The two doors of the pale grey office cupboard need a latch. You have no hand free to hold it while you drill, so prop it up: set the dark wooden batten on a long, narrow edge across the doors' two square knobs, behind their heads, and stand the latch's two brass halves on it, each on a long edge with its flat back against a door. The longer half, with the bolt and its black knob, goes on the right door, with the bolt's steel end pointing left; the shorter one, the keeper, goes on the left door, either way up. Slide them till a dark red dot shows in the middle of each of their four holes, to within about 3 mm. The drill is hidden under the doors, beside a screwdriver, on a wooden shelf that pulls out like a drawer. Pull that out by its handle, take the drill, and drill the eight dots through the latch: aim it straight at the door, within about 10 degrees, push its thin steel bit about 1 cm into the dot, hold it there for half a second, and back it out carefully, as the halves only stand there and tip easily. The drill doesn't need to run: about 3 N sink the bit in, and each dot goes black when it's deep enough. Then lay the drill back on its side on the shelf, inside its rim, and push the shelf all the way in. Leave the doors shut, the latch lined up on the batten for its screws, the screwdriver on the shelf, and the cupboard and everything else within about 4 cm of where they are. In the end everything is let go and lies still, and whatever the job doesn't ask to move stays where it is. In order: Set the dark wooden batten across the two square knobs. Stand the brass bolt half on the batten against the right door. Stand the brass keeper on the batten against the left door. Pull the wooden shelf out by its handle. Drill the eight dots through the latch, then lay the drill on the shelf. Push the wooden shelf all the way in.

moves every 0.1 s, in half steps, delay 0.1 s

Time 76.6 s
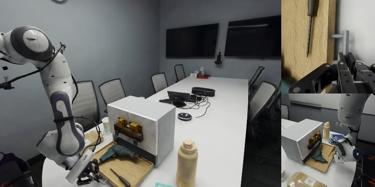C518 R442661386556582513446547430012e399495376

R495498495503504503490
R495498495503504503490
R495498495503504503490
R495498495503504503490
R495498495
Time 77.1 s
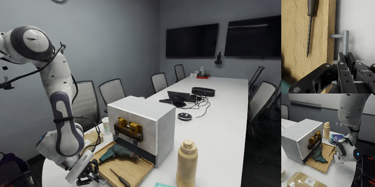C518 R442661385555582513446547430012e400495376

R495498495
R495498495
R495498495
R495498495
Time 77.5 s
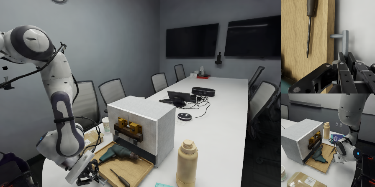C518 R442661385555583513445547431012e401495375

R495498495
R495498495
R495498495498502501514
R495498495498502501513
R495498495498502501513
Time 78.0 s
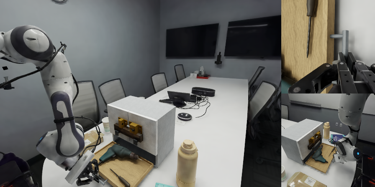C518 R441661385555583513445547431016e401494375

R503500503
R506502509
R509506510
R509508510
